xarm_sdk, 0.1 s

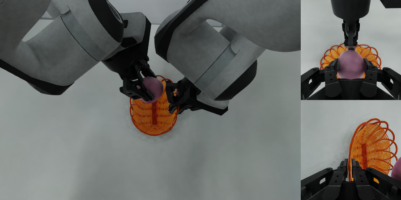R 427 -31 43, -1 40 -92, 3 92 40, 8. L 429 38 125, 0 -50 -86, -100 1 0, 48. Camera -36 -6 772, 55 5 -83, 9 -100 0
right.set_servo_cartesian([426.7, -30.8, 42.7, 156.4, -1.3, 178.8])
right.set_gripper_position(78)
left.set_servo_cartesian([429.0, 38.0, 125.3, -179.9, -30.2, -90.5])
left.set_gripper_position(476)

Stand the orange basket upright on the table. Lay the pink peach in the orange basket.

right.set_servo_cartesian([429.9, -27.7, 40.7, 156.3, -0.5, 179.2])
right.set_gripper_position(2)
left.set_servo_cartesian([429.1, 38.0, 125.3, -179.9, -30.2, -90.5])
left.set_gripper_position(76)
